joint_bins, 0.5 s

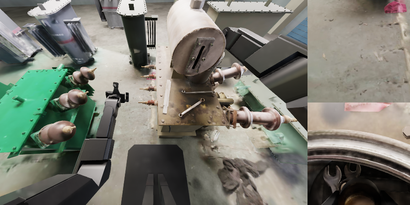R joints -70 31 62 -43 -72 -4 60, 797 -325 151, 46 11 -88, 7 -99 -9, 33. L joints 5 -8 0 85 -1 1 -34, 601 278 -26, 83 12 -55, 3 -99 -16, 99. Torso joints 40. Base. Camera 219 26 497, 51 0 -86, 0 -100 1

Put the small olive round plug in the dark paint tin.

135 120 130 141 129 132 116 0 128 128 128 128 128 128 128 252 128 128 128 128
